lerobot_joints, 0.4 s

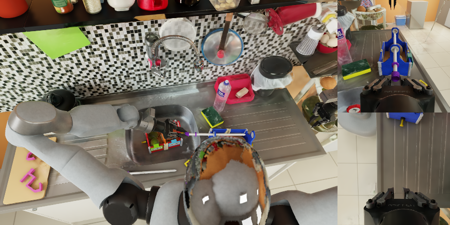R joints -93 -42 41 82 35 17 -76, 441 -491 303, 0 0 -100, 96 29 0, 20. L joints 108 32 -43 -120 -79 -13 30, 362 55 235, 11 -86 -50, -99 -12 0, 20. Camera -108 80 1127, 54 7 -84, 12 -99 0
{"right_j1.pos": -92.8, "right_j2.pos": -41.6, "right_j3.pos": 40.7, "right_j4.pos": 82.2, "right_j5.pos": 35.1, "right_j6.pos": 17.2, "right_j7.pos": -75.8, "right_grip.pos": 19, "left_j1.pos": 108.4, "left_j2.pos": 32.1, "left_j3.pos": -42.6, "left_j4.pos": -119.7, "left_j5.pos": -78.8, "left_j6.pos": -12.5, "left_j7.pos": 29.7, "left_grip.pos": 19}

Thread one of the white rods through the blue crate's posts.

{"right_j1.pos": -92.8, "right_j2.pos": -41.6, "right_j3.pos": 40.7, "right_j4.pos": 82.2, "right_j5.pos": 35.1, "right_j6.pos": 17.2, "right_j7.pos": -75.8, "right_grip.pos": 20, "left_j1.pos": 110.6, "left_j2.pos": 33.9, "left_j3.pos": -44.8, "left_j4.pos": -119.7, "left_j5.pos": -79.8, "left_j6.pos": -12.7, "left_j7.pos": 28.3, "left_grip.pos": 7}
